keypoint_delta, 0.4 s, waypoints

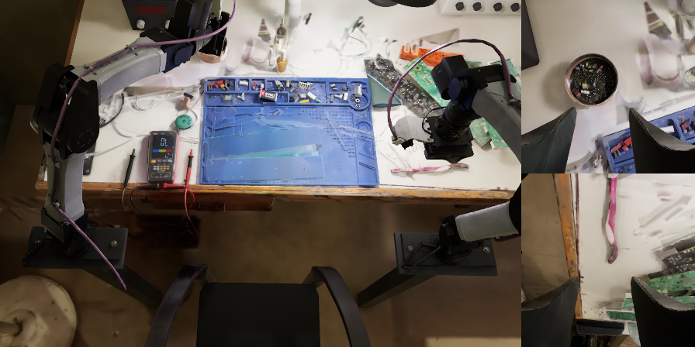R 437 895 449, 2 100 -7, -7 7 100, 52. L -119 866 754, 24 53 81, 94 8 -33, 52. Camera 1006, 1 92 40, 100 -1 0

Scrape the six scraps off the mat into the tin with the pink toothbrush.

R500485502498504511497495520 L510494486516498491510505500
